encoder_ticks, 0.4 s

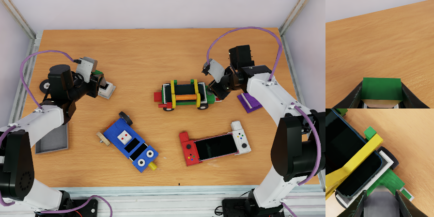R joints 7 108 78 -36 -18 -35, 424 -195 91, 33 36 -87, 73 -68 0, 30. L joints -4 98 49 17 18 10, 459 230 121, 79 -36 -50, -41 -91 1, 34. Camera 0 -3 863, 40 -1 -92, -1 -100 1
2128,3272,2931,1634,1841,1646,30,2008,3165,2610,2241,2256,2166,34

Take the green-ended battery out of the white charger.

2179,3153,2790,1701,1941,1826,15,1996,3129,2634,2176,2239,2148,19
